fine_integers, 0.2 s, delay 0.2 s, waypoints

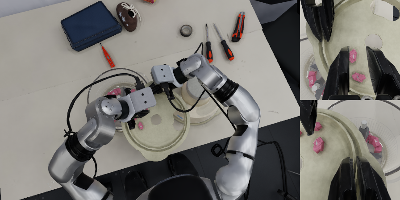R 319 -27 195, -3 83 -55, 100 2 -2, 7. L 265 3 232, 5 -60 -80, -100 -6 -1, 20. Camera 138 30 831, 24 -7 -97, -30 -95 0
31905,-2678,19521,-16124,-16232,-8465,671,26511,274,23167,19119,-18105,6546,2041

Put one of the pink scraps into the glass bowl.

31886,-2447,20244,-15946,-16291,-8633,0,26515,240,23164,19064,-17990,6585,1968
